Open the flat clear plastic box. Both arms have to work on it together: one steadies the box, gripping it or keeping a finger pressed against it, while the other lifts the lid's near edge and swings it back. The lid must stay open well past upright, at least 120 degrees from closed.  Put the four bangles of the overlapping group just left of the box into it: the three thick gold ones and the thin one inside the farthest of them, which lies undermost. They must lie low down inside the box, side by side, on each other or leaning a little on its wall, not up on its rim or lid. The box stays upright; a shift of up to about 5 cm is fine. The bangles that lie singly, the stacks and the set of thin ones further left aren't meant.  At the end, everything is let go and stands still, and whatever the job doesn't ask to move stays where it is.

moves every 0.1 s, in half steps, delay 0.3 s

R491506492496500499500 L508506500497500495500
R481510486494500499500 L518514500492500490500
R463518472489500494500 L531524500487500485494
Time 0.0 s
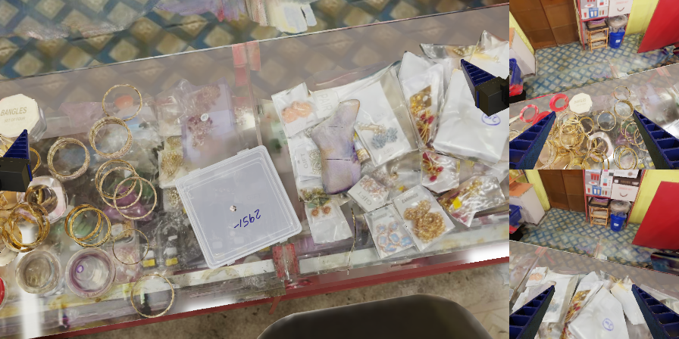C574 R577679342465557574591501542104e620681253 L419681316506558582600500493104e410684215

R453526463485502493500e521464515 L537528500484500480494
R456520468487500493500e528456510 L533524499487502483500e489484506
R457526464485500493500 L529522500487502485495e485482501
R451528461483500492500 L529528498485500484495
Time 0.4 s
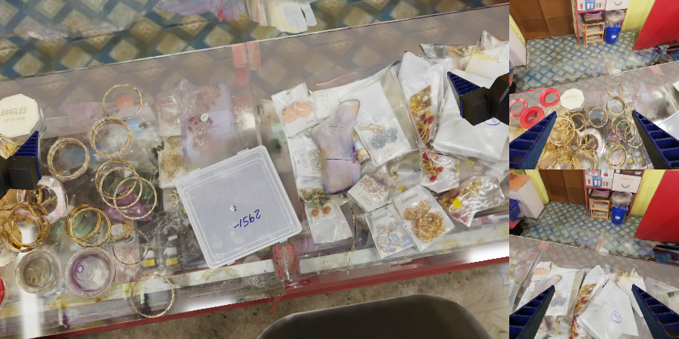C574 R572682338467562571591503540104e620680255 L424685315511562577599490494100e410684217

R446528458486500491500e504456538 L533526499485500484500
R467516474491500494500e518450520 L523516499490500490500
R467518472489498494500 L520516500492500490495e491488502
R456526466485502495500 L529522500487500485495e491488504
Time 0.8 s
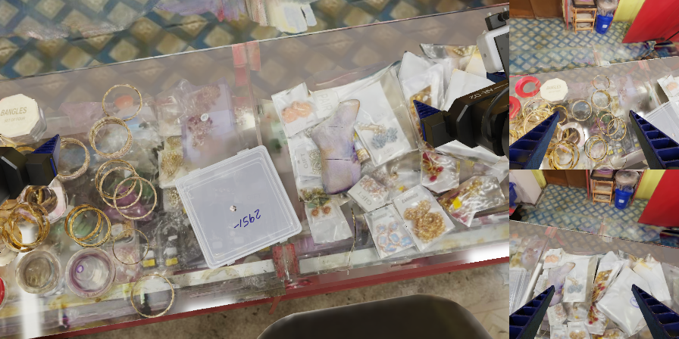C574 R562687331471571564592503539104e622673260 L430689315519568571597478495094e408682219

R444528457483500492500e476466552 L531528499485500484500
R463516474491498496500e495456532 L520516500492502490500
R469516475491498494500 L523516499490502488500
R457526464485502493500 L529522498487500485500e498494508
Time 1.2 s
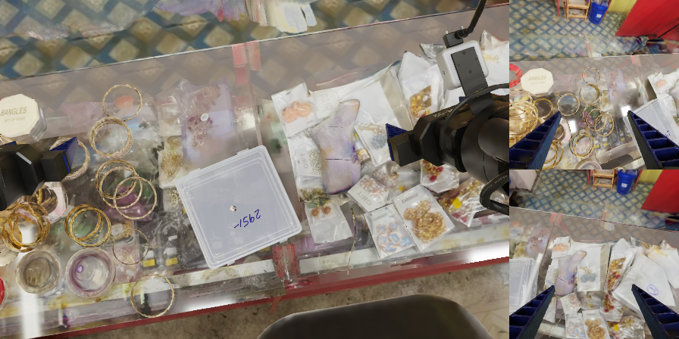C574 R554692324475578557593503537104e620667268 L435693315525571566595468498089e408681221

R446528458483500494500e452482553 L533526499485500483500e498494508
R467518474489500496500e479468532 L518516500490500490500
R468518477489500494500 L520516500492500490491
R456526466485502493500 L531520499489500485491
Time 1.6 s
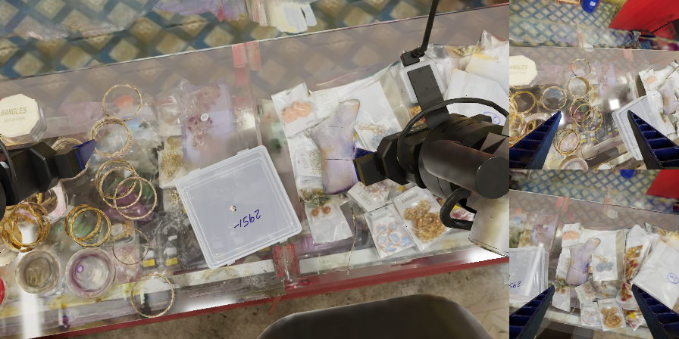C574 R545697317478584549593503536104e614662276 L441697315533573560591458500089e408681223

R448528458483500494500e442488541 L535526499485500483500
R469518475489500496500e474470525 L520516500490500490500
R468518477489500494500 L521516498490502490495e499496506
R459524464485502493500 L529520498487502485495e500498508
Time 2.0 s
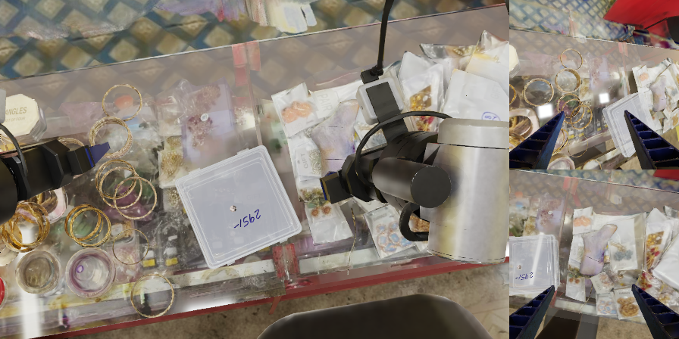C574 R536701310482590540594503534104e606660284 L446701315540574554587450504081e409682225

R448528458483500494500e438490530 L531526499485500483500
R469518475489500496500e469472520 L520516500490500488500
R470518477489502494500 L520516500490500490500
R458526466485504493500 L529520500489500485500
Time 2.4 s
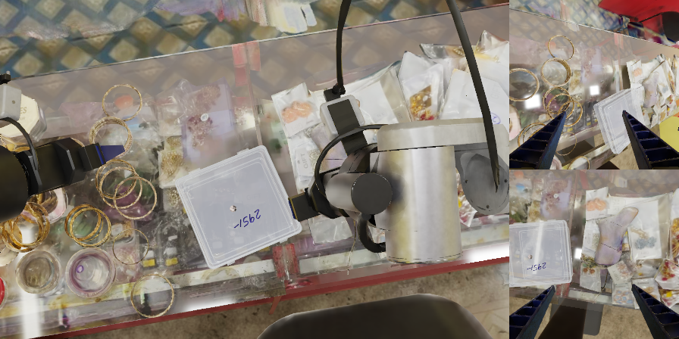C574 R528706303486594531594503533104e596658290 L451705315548574547581442508076e410682227

R448530458483502494500 L535524497485500483500
R469518473489500496500e466472513 L523516499490500490500
R473520472491502496500e470464514 L522516501490500490491
R469524471491504494500 L527518500489500485491
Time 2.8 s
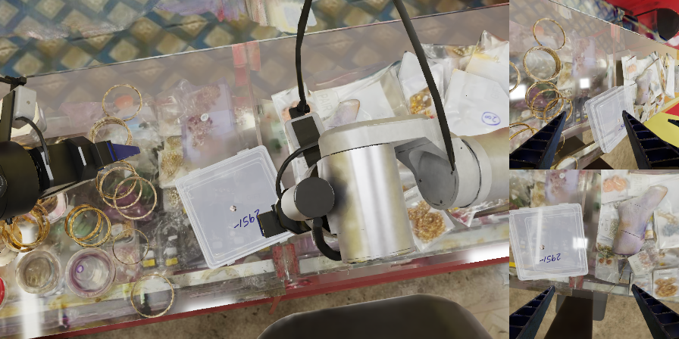C574 R519711296489597522595503532104e586656293 L456709315555572542575435513076e413684229

R465526462487502493500 L527520498489500485495
R471522471491502496500 L521516498490500490500e503500507
R486512487e484468507 L513508499495500495500e497496503
R488510487497502497500e488458508 L510510500495500495500
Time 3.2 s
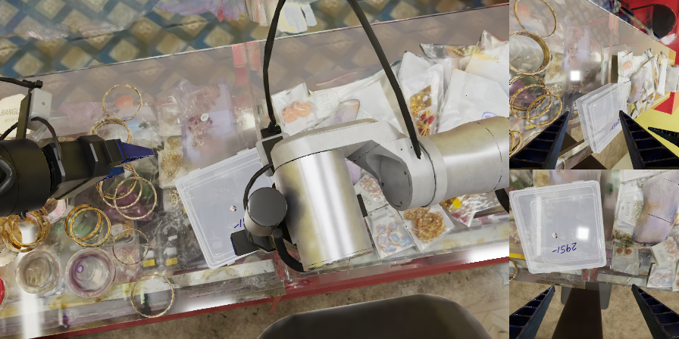C574 R512715289493599514595503530104e578653295 L461713315561570537569430519067e415686231

R490510490497502495500 L516512499494500490500
R489514485 L516512499494502490500
R490510488496502499500 L512508501495502495500
R492508490e491476504 L510506500495500495500
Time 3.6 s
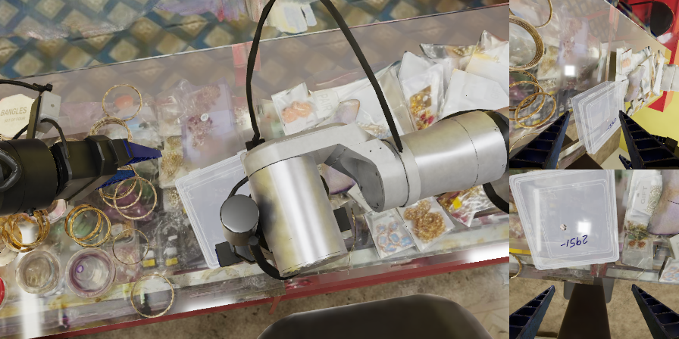C574 R509718285495599510596502529104e573650296 L464715315565568534565427522067e416686232

R494508490e491470504 L511506498495500495500
R497506497498502498500 L509506498
R495506493 L509504498497500497500
R493506492 L508504500497500495500
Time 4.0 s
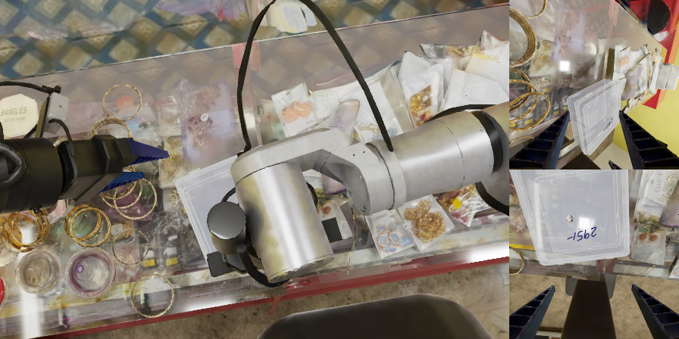C574 R506720283495600507596503528104e570649296 L467717315568566531561425524067e417687233

R495506495 L508504500
R496504499e496488501 L504502499
Re498486502
hold
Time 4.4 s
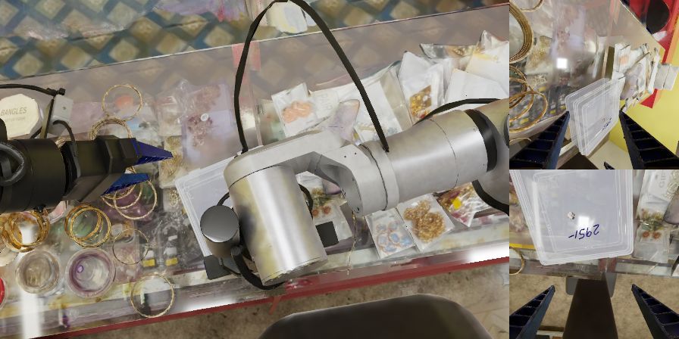C574 R505721281496600506596502528104e568647297 L468718315570565530559424526067e418688233

hold
hold
R500510500 L510508502
R498520500 L518514502
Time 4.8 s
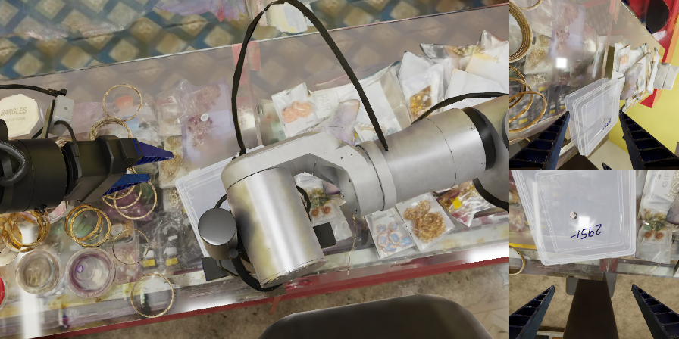C574 R505721281496600506596502528104e568646297 L468718314570565530559424526067e419688234

R496536499 L527526506
R494546499 L535534510
R497550497 L535538510
R497548497 L532534511
R495530503 L522522501
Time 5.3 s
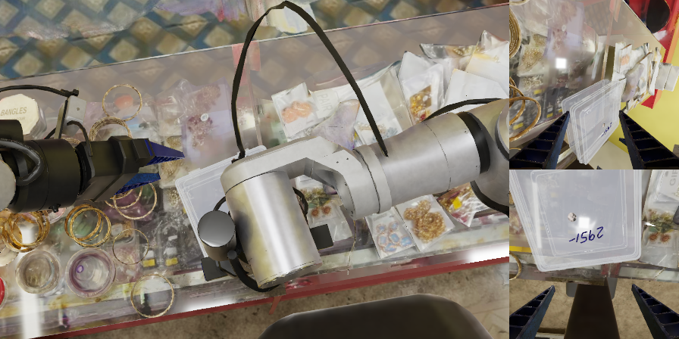C574 R504726281496600507596502527104e567648296 L473721316570565530559424526067e421689234

R494514509 L514510493
R493504515 L504504493
R493500513 L503502497
R494490509
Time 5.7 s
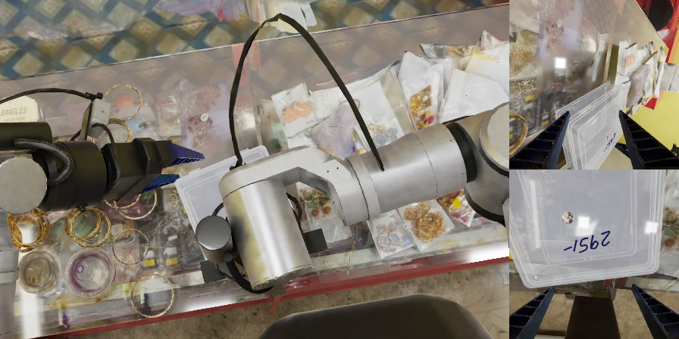C574 R503734282496600506596502527104e566653296 L478727317570564530559424526067e424692235

R494480509
R494466511
R495458515
R492450519503500503500
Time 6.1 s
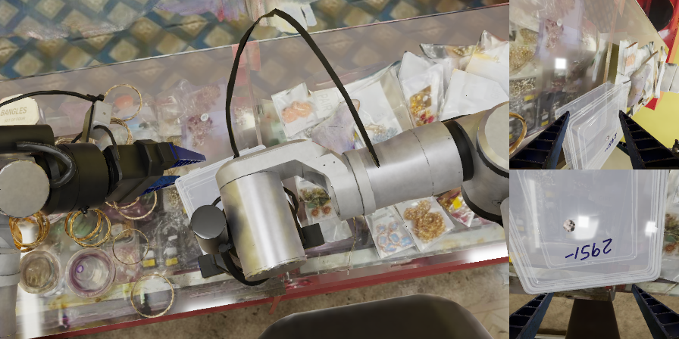C574 R503733283497600505596502528104e565652296 L479727316570564530559424526067e424692234

R491446521505500503500
R488444526507500504500
R488450528509500504500
R489466522507500504500
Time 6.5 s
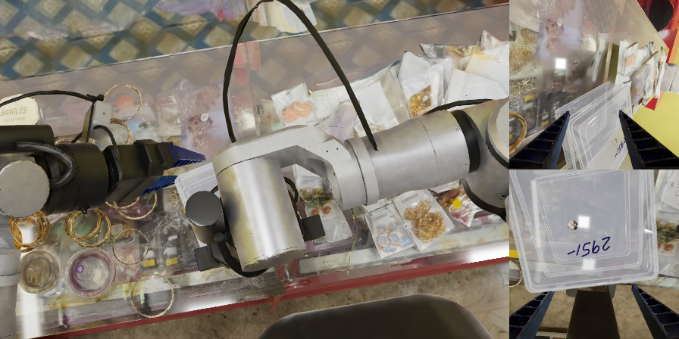C574 R502725285497600506596502528104e565648296 L478727316570565530559424526067e424692234

R491474521
R494476519
R494478517504502501500
R495482513
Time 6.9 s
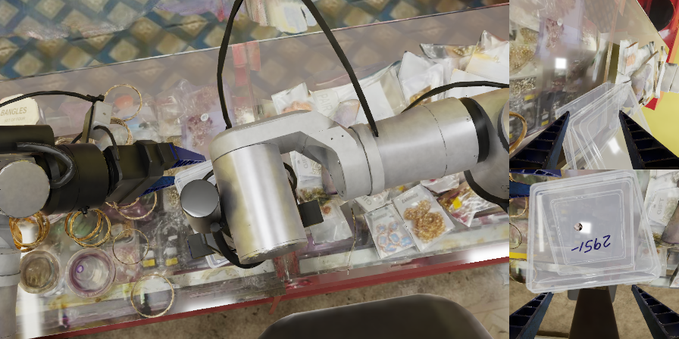C574 R500716289495599510596502528104e565643297 L479727316570565530559424526067e424692234

R496488509
R496490507e500478500
R496490507502500502500e500476500
R498490510
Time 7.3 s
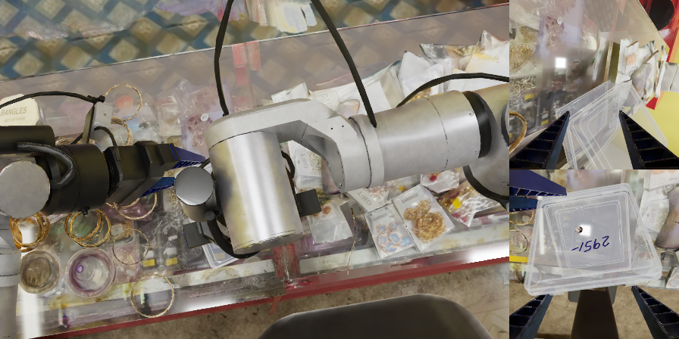C574 R499713291495599511596502528104e564640297 L479727316570565530559424526067e424692234

R499492506
R497492505
R498492508502500500500
R497496503
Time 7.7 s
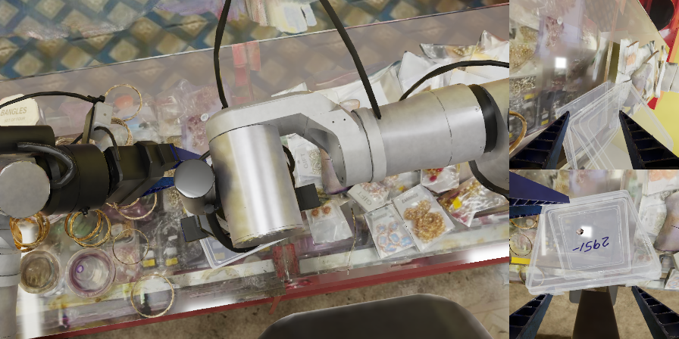C574 R499711293493599512596503527104e565637297 L479727316570565530559424526067e424692234

R500498502
hold
hold
L487502501498498500481
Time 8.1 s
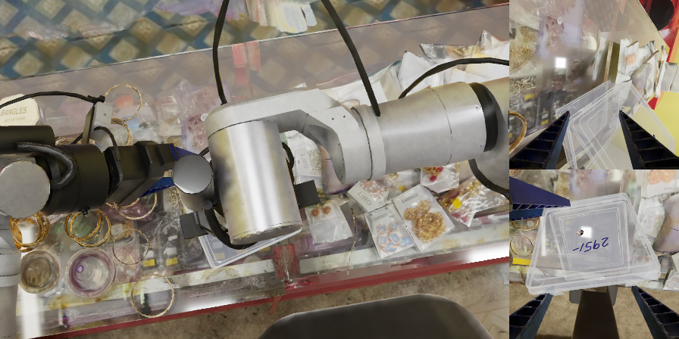C574 R498710294494599512596503527104e564637297 L479727316570565530559424526067e424692234

L475506501498498500481
L455506492502500500463
L442502483503500503471
L447500470507504504465
L462496459511510504478
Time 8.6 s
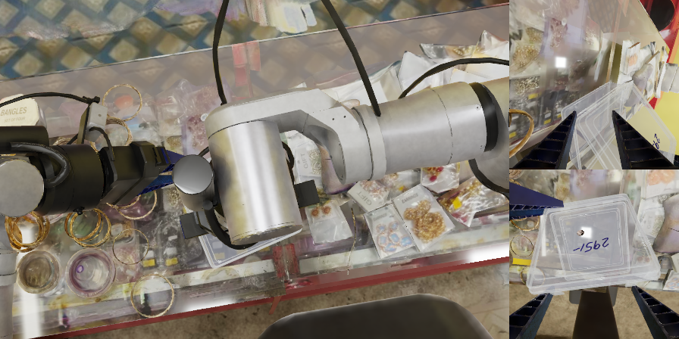C574 R498710294493599513596503527104e565637297 L476728316571564529559423526042e423692233

L495500448512512509493
Re498488500 L528496445518516510500
Re498486500 L534496454517514508500
L538504467515514505500
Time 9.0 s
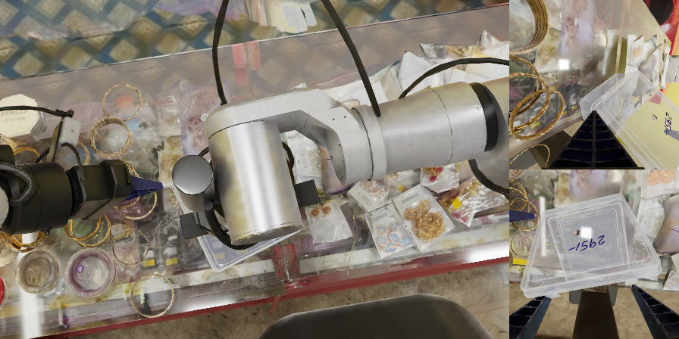C574 R498710294493599513596503528104e565636297 L468728309570564530562424518000e419691226

L547508473517516508500
L545512483513512507500
L536514495509510504500
L518516500504504501500
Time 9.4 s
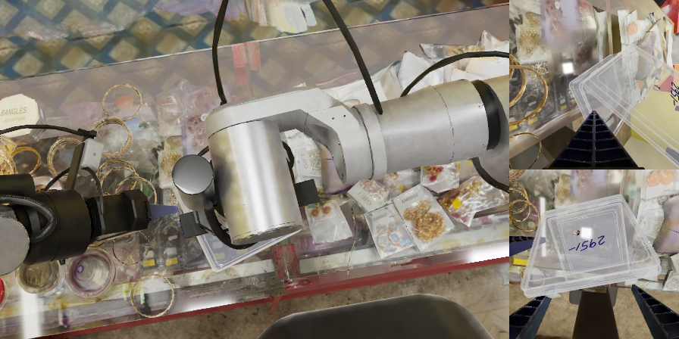C574 R498710294493599513596503528104e565635297 L475728300570565531567426502000e420694218

L506516501
R502492509 L498512502
R506484520500498500500 L498506502
R509472543502496500500 L498504500
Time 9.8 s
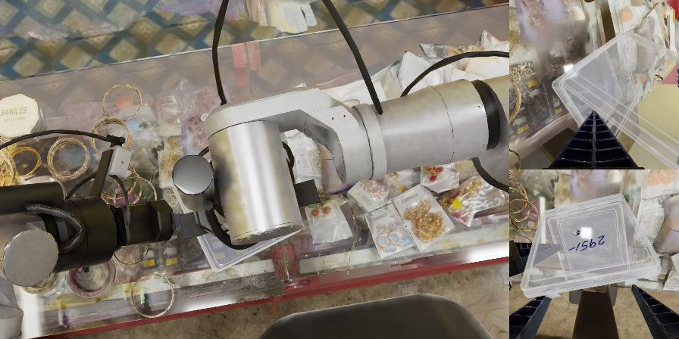C574 R498710294493599513596503528104e565635297 L481730299570565530569428495000e422696217

R512464556502494500500 L496504499
R508474539 L496504499
R504484540502492500500 L498504500
R505484554502482498500 L498504500
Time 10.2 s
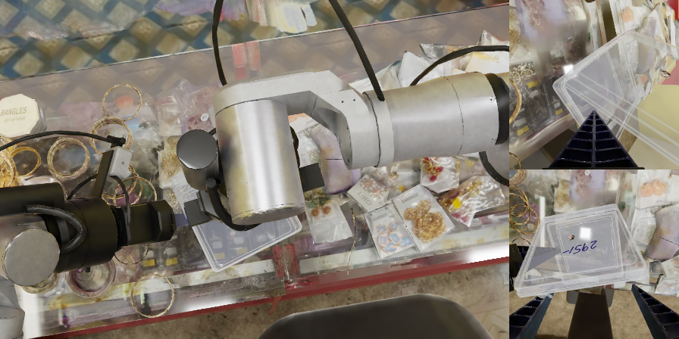C574 R500706299493599513595503531104e566633297 L481731299570564531569427495000e423696217

R497484561502476502500 L496504499
R487490552498468508500 L496504499
R481496549496468509500 L498504500
R482498547496468509500 L498504500
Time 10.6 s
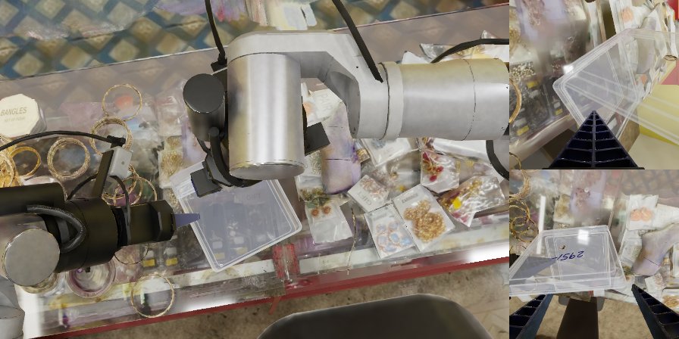C574 R501702309492599513591502542104e568632297 L481731299570564531569427495000e423696217

R476502546499470516500 L496504499
R474506545498474520500 L496504499
R476506546497474522500 L498504500
R471506547497474522500 L498504500
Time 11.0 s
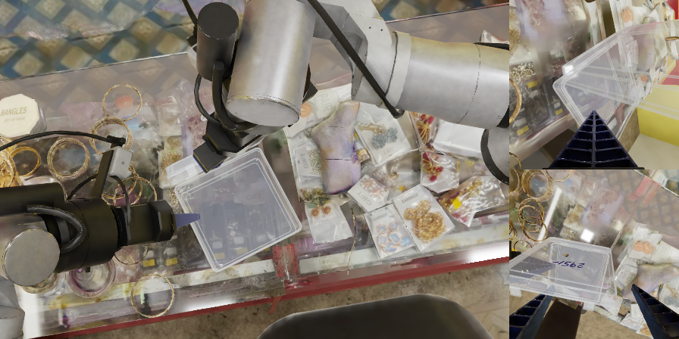C574 R498701319482598508576508564104e567633297 L481731299570564531569427495000e423696217

R472512545496480528500 L496504499
R472516543493484531500 L496504499
R479524539492488529500 L498504500
R478526534492492529500 L498504500
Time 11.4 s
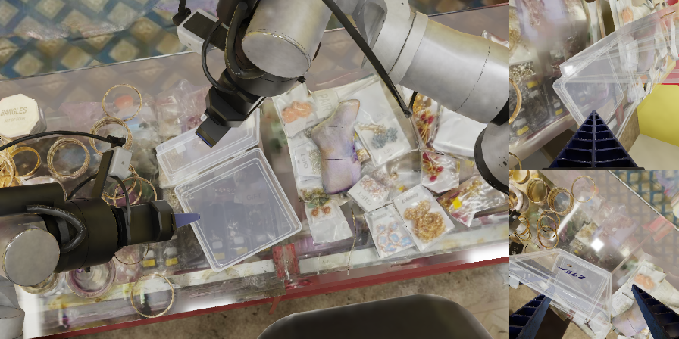C574 R492703329465594502558520579104e567638297 L481731299570564531569427495000e423696217

R487546524496500518500 L496504499
R491562512501508506500 L496504499
R494568501 L498504500
R497566495502502500500 L498504500
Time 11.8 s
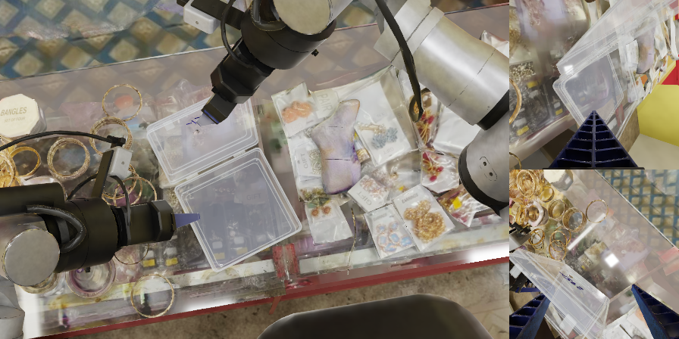C574 R487708336447585494545534583104e566646297 L481731299570564531569427495000e423696217

R498542498 L496504499
R499534494500502500500 L496504499
R497534495 L498504500
R502538490500502500500 L498504500
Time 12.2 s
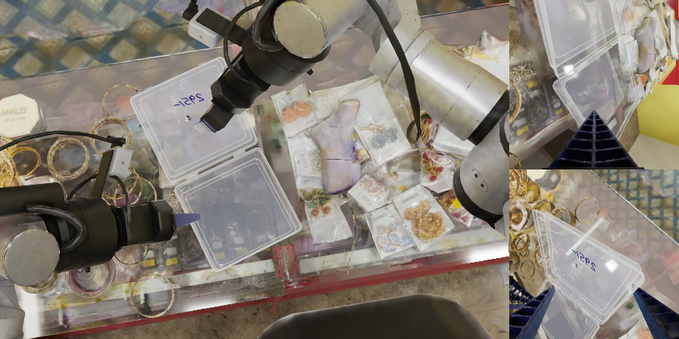C574 R486720338445584497547534581104e567653296 L481731299570564531569427495000e423696217

R499526494e506524493 L496504499
R501522496e503522495 L496504499
R497516495500502502500 L498504500
R500516498 L498504500
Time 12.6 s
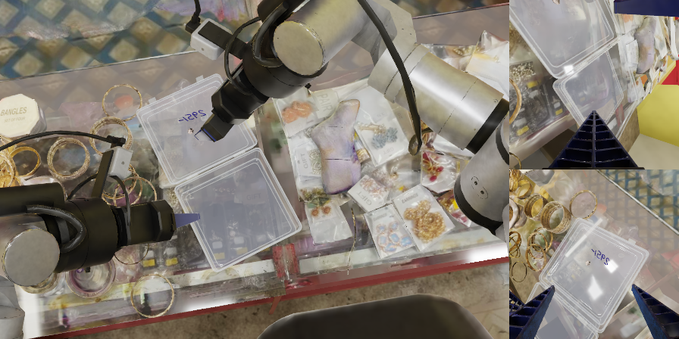C574 R486726337445583499549533581104e568656295 L481731299570564531569427495000e423696217

R501514496 L496504499
R501514496 L496504499
R499514496 L498504500
R499514496 L498504500
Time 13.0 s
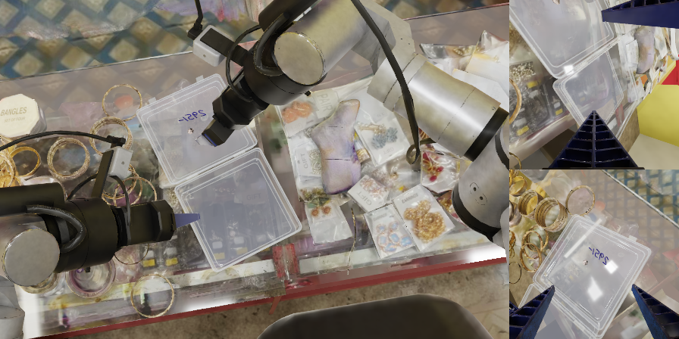C574 R486729336444583500549533580104e568659294 L481731299570564531569427495000e423696217

R501514496500500502500 L496504499
R501512496 L496504499
R501508496 L496504499
L498504500
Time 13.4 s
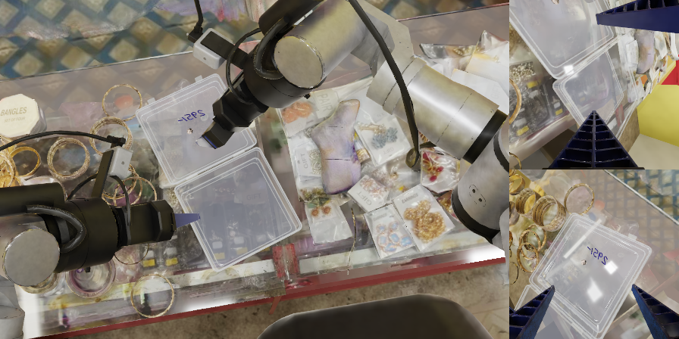C574 R486731336444583500549533581104e568660294 L481731299570564531569427495000e423696217

L498504500
L498504500
L496504499
L496504499
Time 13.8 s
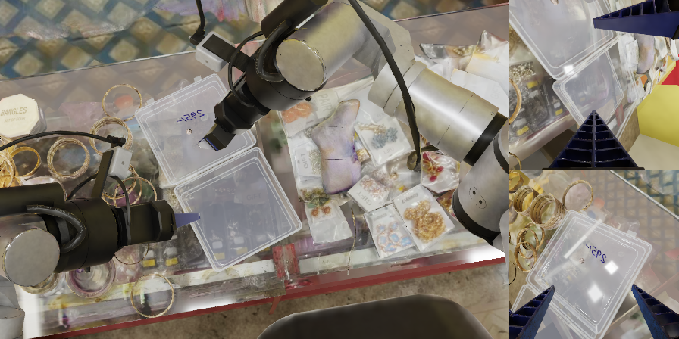C574 R486732336444583500549533581104e569661294 L481731299570564531569427495000e423696217

L498504500
R509500504 L498504500
R519500508 L498504500
R528498512 L498504500
R530496513 L498504500
R525470509 L494494499501506506500
R517444506 L492484498499510512500
R515428505 L489480502501514516514
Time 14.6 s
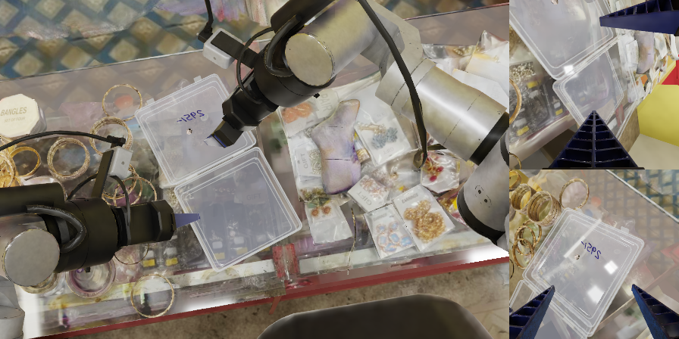C574 R489732337443582500549534581104e571660294 L481731299570564531569427494000e422696217

R521430505502502498500 L491482504502516517506
R521446505 L493488505501512513500
R534458501503502497500 L493494505501512513500
R555466502503508495500 L489498506501514516505
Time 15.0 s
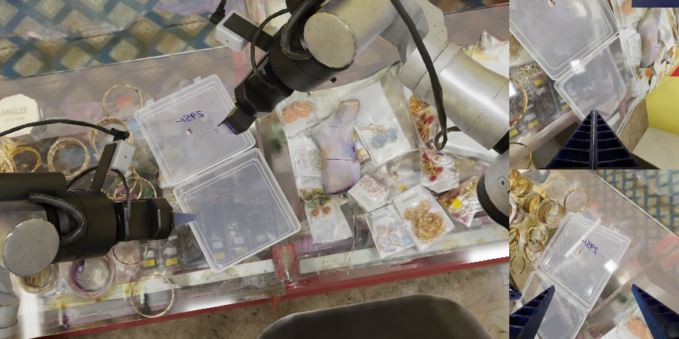C574 R494721339444583500550534580104e576656295 L479729299566571525574434489006e420693222

R565466502505510495500 L489498506502516519505
R539482498e537500492 L493496505502510511500
R539484498503504497500e533502491 L495498505502510511500
R554478497503508497500 L491500504501514515505
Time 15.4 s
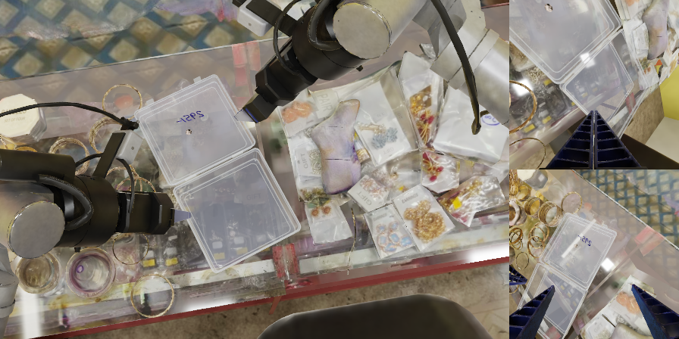C574 R503712340446584504554531578104e584651295 L477728299560578519580443482005e418690228

R571472503505510495500 L489496506501516516500
R543484499503504495500 L491498504500510510500e485472523
R541484499503504495500 L493498505502510511500e483470521
R556478498503508495500 L489500504501514515500
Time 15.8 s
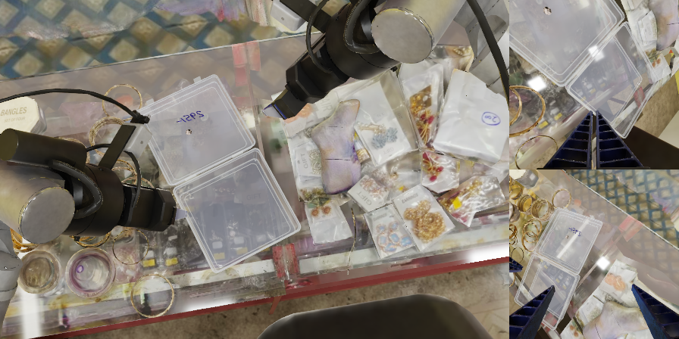C574 R514708340449585509559527576104e593649293 L476728300554583514583451474008e417687234

R569474501503510495500 L490496506501516516500
R542484497503504497500 L492498507502508511500
R543482499503506497500 L492498507502510511506e489470520
R558478498503508495500 L489498504501514515506e488462528
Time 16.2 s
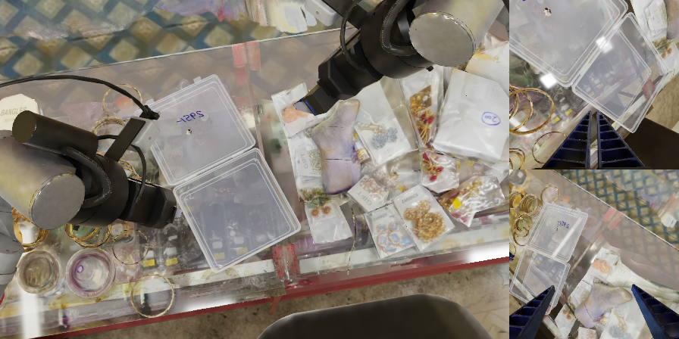C574 R524704340453587514564523573104e602646290 L474728300547588509585459466010e415681239

R569472501503510495500 L489496506502516517500
R541484499503506497500 L495498503502510511500
R543484499503506497500e522498484 L493498505501512513500
R554480497503506495500e527494479 L489500504501516516500e500466531
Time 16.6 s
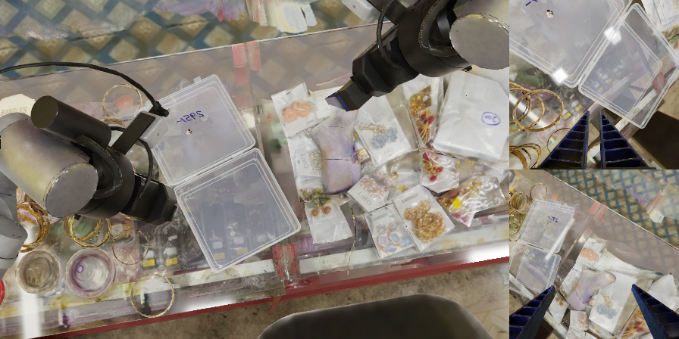C574 R535699340456588518569520570104e609642286 L471728301539592506585467459015e414676244

R557478502503508495500 L492498507501514516500e498460530
R541484501503506497500 L487500505502518521507
R531488499503506497500 L485502505501524525507
R517492498 L483508504501522523500
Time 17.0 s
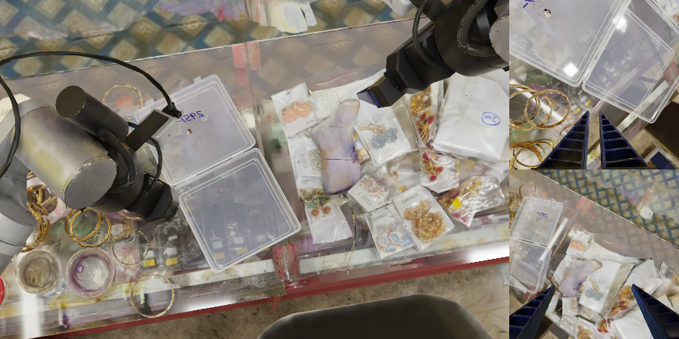C574 R546695340460589522572516567104e615640282 L470729301529596503584476451015e415672249

R504498499 L483512504500518518500e503468523
L485512501499512514500e498466518
L485508503501510513500
L490508500502510509500
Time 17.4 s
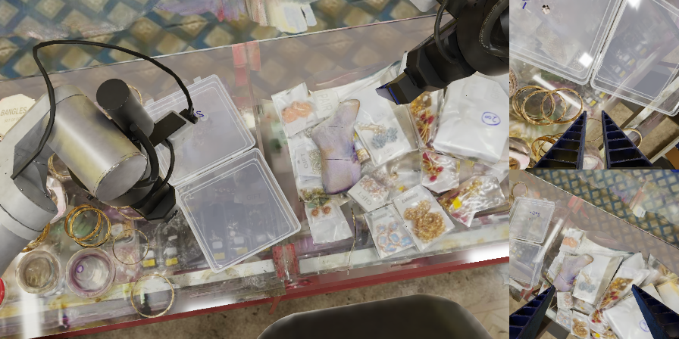C574 R551693341462589525575514565104e618638279 L466730302514599500578489438022e417668254

L494508499500508508500
L496506499501506506500e500480510
L496506501501506506500e498474510
L491506502500506508500
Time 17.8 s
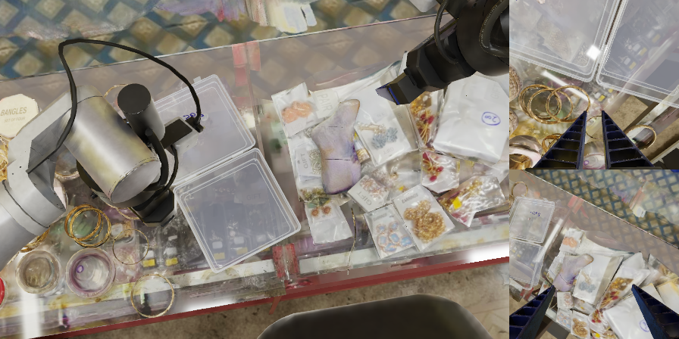C574 R551693340462589525575514565104e618638279 L463733302505600500574496433022e418664257

L496506501501506506500
hold
hold
hold
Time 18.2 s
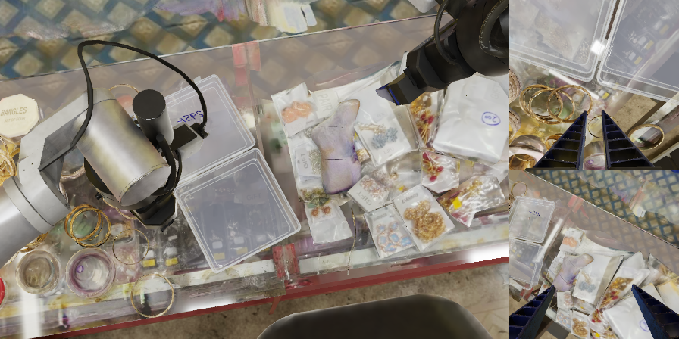C574 R551693340462589525575514565104e618638279 L462735301500600500571500430022e418661258

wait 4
L498510500
L496518501
L494516499
L496514499
L498514500e498492502
